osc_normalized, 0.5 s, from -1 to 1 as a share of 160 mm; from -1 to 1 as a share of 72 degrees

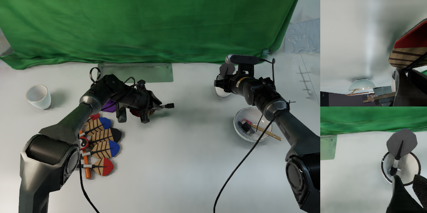R 526 -235 120, 66 4 -75, -2 -100 -7, 23. L 470 7 61, 17 -67 -72, 99 11 13, 10. Camera 12 15 824, 51 -2 -86, -1 -100 2

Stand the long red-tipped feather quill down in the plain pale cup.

[0.000, 0.000, 0.000, 0.000, 0.000, 0.000, 0.53, 0.095, 0.780, 0.227, 0.267, -0.216, -0.220, 1.00]
